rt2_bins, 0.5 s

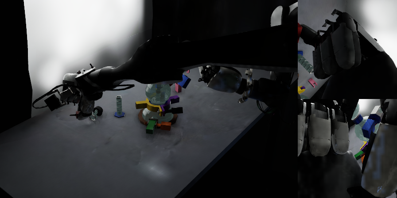R 341 -48 220, 93 -33 -15, -36 -88 -30, 30, tips 43 101 69, 46 46 74, 27 74 5, 40 74 -9, 51 73 -27. L 585 295 69, -16 -36 -92, 88 -47 3, 16, tips 36 -94 67, 35 -51 69, 12 -75 5, 24 -76 -10, 38 -77 -26. Camera -248 942 737, 56 -66 -51, -76 -65 0

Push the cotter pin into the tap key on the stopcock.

0 130 117 135 87 118 125 163 128 128 128 128 128 128 128 128 128 128 128 128 128 128 128 163 95 154 158 103 127 255 128 128 128 128 128 128 128 128 128 128 128 128 128 128 128
